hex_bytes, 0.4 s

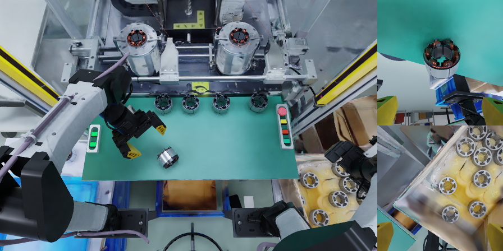R 433 624 102, 25 94 22, 68 -1 -73, 85. L -120 617 173, 43 86 -27, 75 -18 64, 79. Camera 944, -1 94 34, 100 1 0

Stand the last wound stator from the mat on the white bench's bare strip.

87D7CD77883888977C16681380687C7FB80580C256
